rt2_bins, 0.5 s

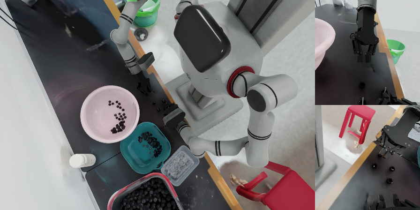R 224 -96 44, -6 65 -75, 82 46 34, 22. L 173 16 42, -5 -80 -60, -99 -2 12, 7. Camera 346 219 1046, -13 -22 -97, -86 50 0

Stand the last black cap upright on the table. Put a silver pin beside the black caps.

0 127 111 126 101 100 155 170 129 151 126 163 143 148 231
